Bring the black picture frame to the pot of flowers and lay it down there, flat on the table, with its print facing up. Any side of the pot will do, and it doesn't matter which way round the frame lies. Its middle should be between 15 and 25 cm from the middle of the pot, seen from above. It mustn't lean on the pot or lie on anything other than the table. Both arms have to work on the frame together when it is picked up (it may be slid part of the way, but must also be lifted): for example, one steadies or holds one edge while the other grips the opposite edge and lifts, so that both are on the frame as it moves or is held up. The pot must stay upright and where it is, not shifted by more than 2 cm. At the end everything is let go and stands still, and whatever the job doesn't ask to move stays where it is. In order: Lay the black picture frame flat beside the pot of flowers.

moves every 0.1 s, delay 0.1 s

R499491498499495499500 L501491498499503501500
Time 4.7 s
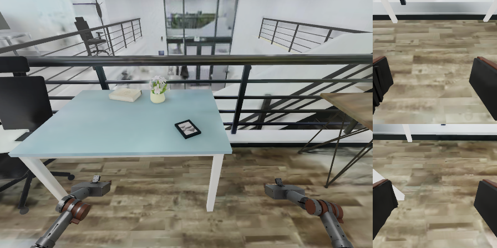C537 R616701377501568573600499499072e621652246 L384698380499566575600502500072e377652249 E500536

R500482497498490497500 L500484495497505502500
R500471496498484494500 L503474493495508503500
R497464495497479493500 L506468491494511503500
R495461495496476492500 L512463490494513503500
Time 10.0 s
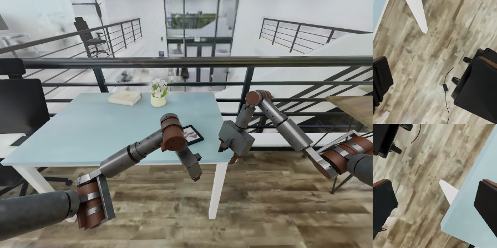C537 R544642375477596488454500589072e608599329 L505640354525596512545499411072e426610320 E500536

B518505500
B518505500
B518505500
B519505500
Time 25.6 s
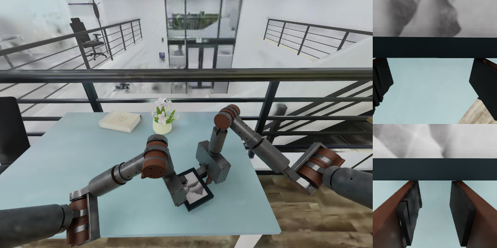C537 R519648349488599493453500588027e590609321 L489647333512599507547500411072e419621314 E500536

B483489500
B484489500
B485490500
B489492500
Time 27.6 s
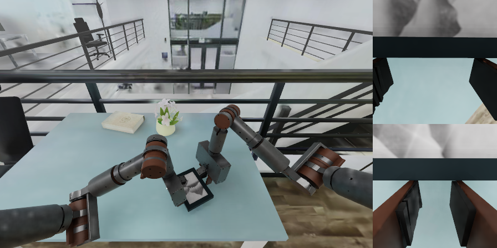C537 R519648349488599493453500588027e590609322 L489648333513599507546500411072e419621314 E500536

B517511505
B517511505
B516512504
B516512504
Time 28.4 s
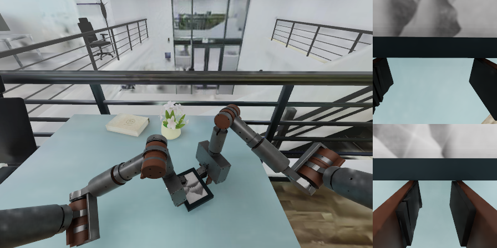C537 R519648349488599493453500589027e590609322 L489648333513599507546500411072e419621314 E500536

B516511505
B516511505
B516511505
B516511504
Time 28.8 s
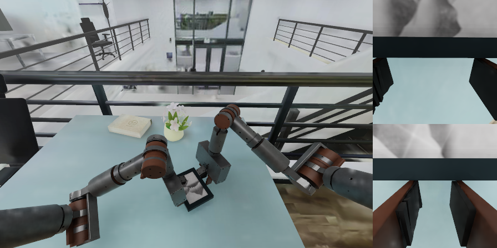C537 R519648349488599493453500589027e590609322 L489648333513599507546500411072e419621314 E500536

B517511504
B517511504
B517511504
B516511504
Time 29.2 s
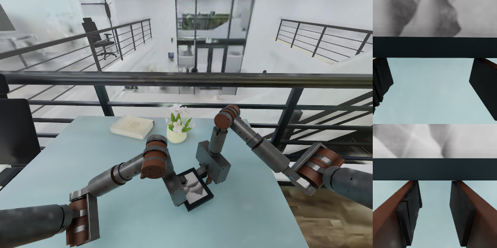C537 R519648349488599493453500589027e590609322 L489648333513599507546500411072e419621314 E500536

B516511504
B516511504
B516511504
B516511504
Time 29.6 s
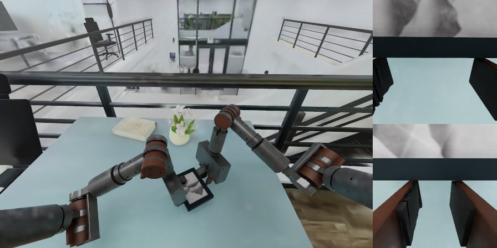C537 R519648349488599493453500589027e590609322 L489648333513599507546500411072e419621314 E500536

B516511504
B516511504
B516511505
B512509503
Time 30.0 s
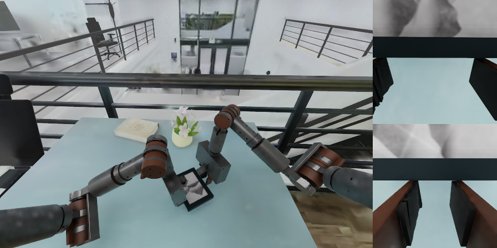C537 R519648349488599493453500589027e590609322 L489648333513599507546500411072e419621314 E500536

B508506502
B505503501
hold
hold
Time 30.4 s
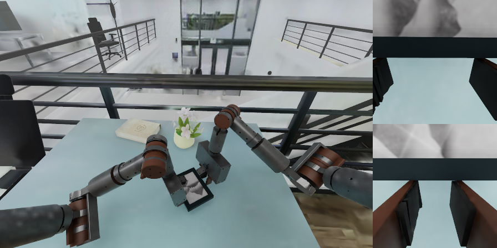C537 R519648349488599493453500589027e590608322 L489648333513599507546500411072e419621314 E500536

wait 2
R498497502 L502496505
R497493505500501500500 L504493510
R498492512500503500500 L503492517500502500500
R499492516500504500500 L502492522500504500500e495482517
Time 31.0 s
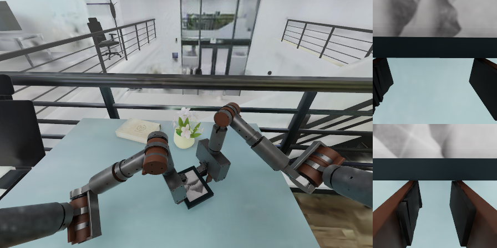C537 R519646351488599494455500589027e589607323 L489646336512599506545500411072e419619316 E500536

R500494521500506500500 L502493530500506500500e492478520
R500495525500507501500 L500494536501507500500
R501499528500508501500 L501498539501508499500
R501503528500509501500 L502502540500509499500
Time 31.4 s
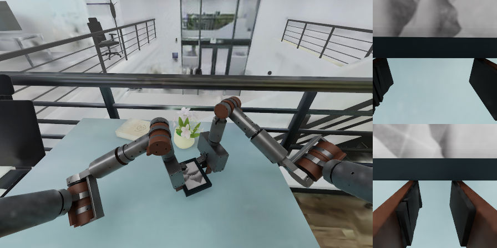C537 R520645362488599495465500594027e588602325 L488645350512599505535500406072e417610323 E500536

R501508527500509500500 L501507540500509500500
R501512527500509500500 L501510539501508499500
R500515522500507501500 L501515532501506499500
R499519518500505501500 L501519526500504500500e499487507
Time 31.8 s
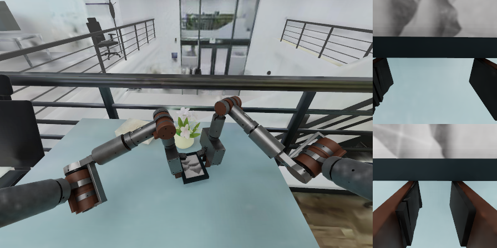C537 R522650374487599497477500597027e586600326 L488649366513599503522500403072e415603328 E500536

R499519511499503500500 L501518516500503500500e499492505 B501501505
R500517507 L499516511 B501501507
R500512503500501501500 L500513506 B501501508
R499509501 L501509503500501500500 B501501510
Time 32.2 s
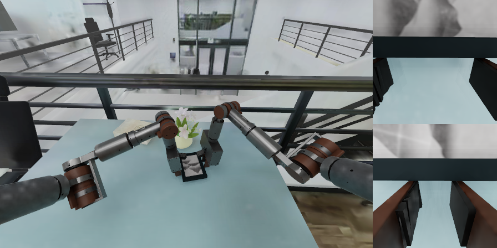C537 R522656378487599497481500598027e584600326 L488656371513599503519500402072e415601328 E500536

R498504501 L502504501 B501501509
R498501499 B501501506
hold
hold
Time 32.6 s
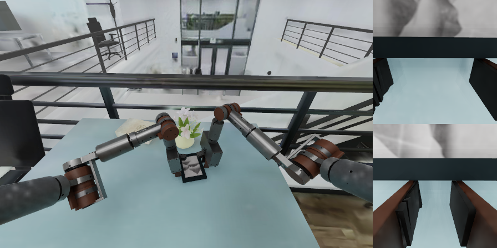C537 R522658378486599497481500598027e585601325 L488658372513599503519500402072e415602328 E500536

hold
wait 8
R499502500 L502501500
R499504500 L502504500
R499504500 L501504500
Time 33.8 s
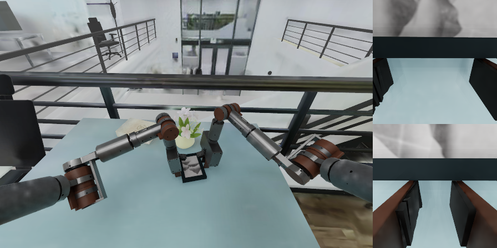C537 R522659378486599497481500598027e585601325 L488659372513599503519500402072e415602328 E500536

R500503500 L500503499
R503502500 L497502499
R505501501 L495501499
R507497502500500500540 L492498498
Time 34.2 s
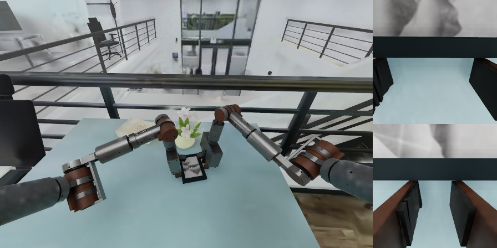C537 R522659378485599497480500598027e586602325 L488659371514599503519500402072e414603328 E500536

R510495502500500500540 L490495498
R512487499500500500525 L490487494
R513481497500500500505 L487481492
R513475490 L487474484
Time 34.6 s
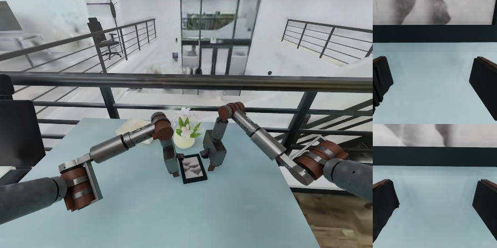C537 R526654377485599497480500598071e590602326 L485653369516599503518500402072e410604329 E500536

R515469483 L486469477
R514470476 L487470470
R513473471 L487473465
R511479470 L489479465
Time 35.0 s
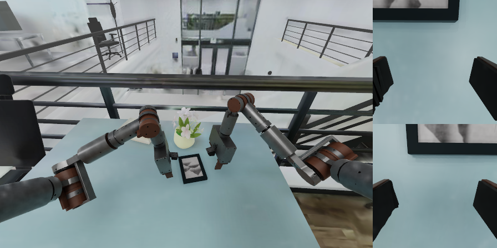C537 R531642368485599497480500598071e595603326 L479641358515599503518500402072e405605329 E500536

R509483471 L492483466
R507489478 L495489475
R504494485 L497494483
R502498492 L498497491e502506496
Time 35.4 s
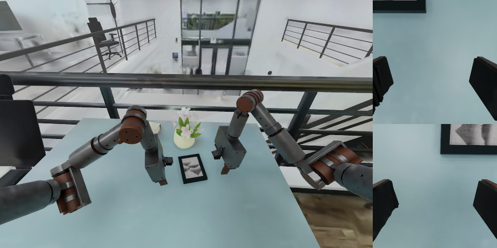C537 R535636357485599497480500598071e599607325 L476634345516599503518500402072e404608328 E500536

L500499498
hold
hold
hold
